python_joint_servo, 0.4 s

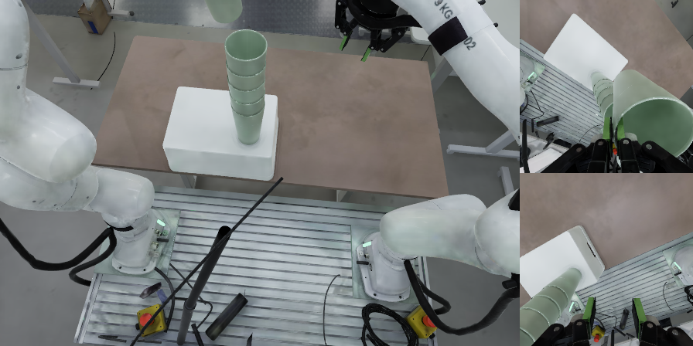R joints 19 -29 14 -98 9 74 63, 270 -154 480, 3 7 -100, -45 -89 -8, 43. L joints -6 -18 -19 -60 -13 59 -76, 271 173 641, 19 -21 -96, 67 -68 28, 4. Camera -270 2 974, 43 3 -90, 10 -100 2
right.servo_j([0.340, -0.509, 0.238, -1.712, 0.154, 1.295, 1.099])
right.gripper.move(0.043)
left.servo_j([-0.103, -0.320, -0.331, -1.050, -0.227, 1.034, -1.324])
left.gripper.move(0.004)

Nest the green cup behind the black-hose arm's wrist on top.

right.gripper.move(0.042)
left.servo_j([-0.132, -0.372, -0.351, -1.078, -0.269, 1.038, -1.318])
left.gripper.move(0.000)
